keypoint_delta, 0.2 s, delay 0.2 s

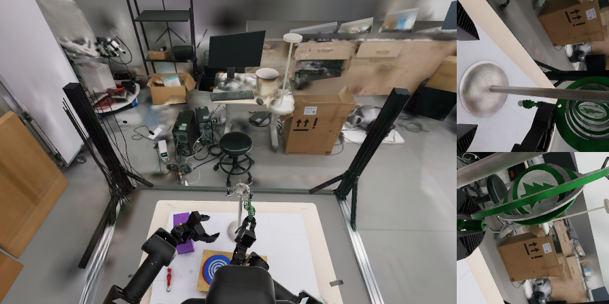R 107 1091 604, 31 15 94, 91 24 -33, 12. L -68 1101 573, 74 49 46, 52 1 -85, 94. Camera 1256, 0 71 71, 100 1 0

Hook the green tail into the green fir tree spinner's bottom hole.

R496503501513502495491496503 L500500500
